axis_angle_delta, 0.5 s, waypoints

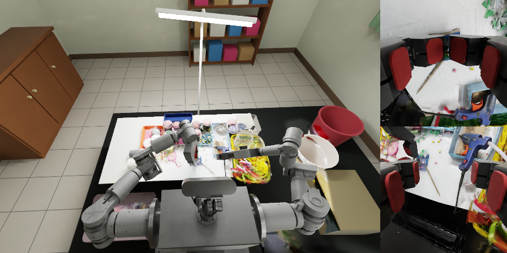R 414 -195 163, 38 43 -82, 24 -90 -36, 106. L 462 6 35, 5 -14 -99, 96 -26 9, 2. Camera -127 54 1184, 62 -2 -79, -4 -100 -1

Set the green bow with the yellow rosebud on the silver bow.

right position: 0.0 0.0 0.0; rotation: -0.76 0.63 0.16 0.4; gripper: 10.6
left position: -0.1 0.1 -0.5; rotation: 0.15 -0.95 0.26 0.2; gripper: 0.0
